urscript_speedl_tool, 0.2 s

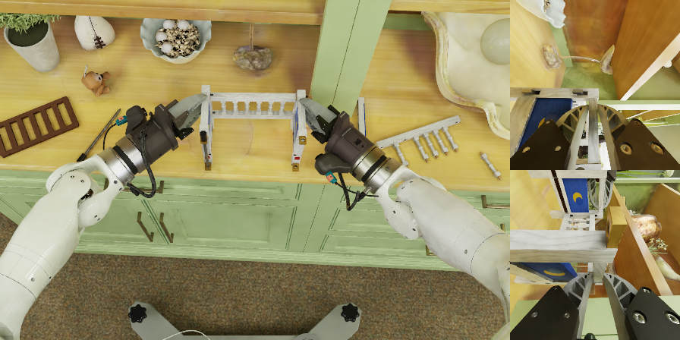R 95 896 525, -71 -3 71, 4 -100 0, 12. L -101 880 526, 75 -1 67, -2 -100 0, 12. Camera 1048, 0 92 40, 100 0 0

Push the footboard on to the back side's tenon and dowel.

speedl(in_tool([0.005, -0.032, 0.007, 0.03, 0.00, -0.05]), a=5) # right
rq_move(255) # right
speedl(in_tool([0.009, -0.037, -0.006, -0.08, 0.02, -0.03]), a=5) # left
rq_move(255) # left
